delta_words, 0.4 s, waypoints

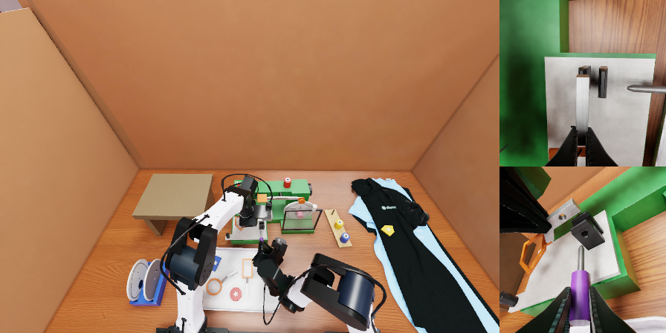R 24 793 342, -22 30 93, 81 58 0, 15. L -13 763 434, 22 96 17, 0 17 -98, 7. Camera 863, -2 71 70, 100 3 0

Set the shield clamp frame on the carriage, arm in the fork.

R right 2 away 5 tipright 1 close 15 L right 4 down 4 near 6 tipnear 1 close 7
